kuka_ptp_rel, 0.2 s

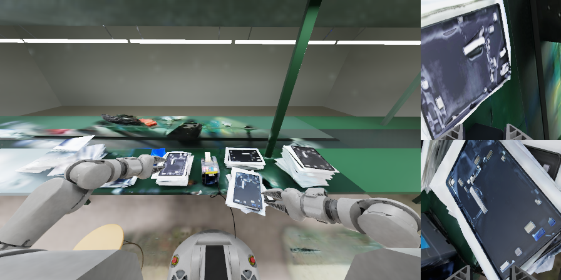R joints -124 -33 34 -145 139 -20 -50, 225 -235 167, 63 37 -68, -59 -34 -73, 29. L joints 99 45 -22 -133 -142 2 51, 388 282 229, 78 -27 -57, 54 -19 82, 29. Base. Camera -119 25 672, 87 0 -50, 0 -100 0

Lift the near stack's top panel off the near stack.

R: GRIP(29.5)
L: GRIP(29.6)
SET_base({forward 10.2, left -0.3, turn_left 0.04})
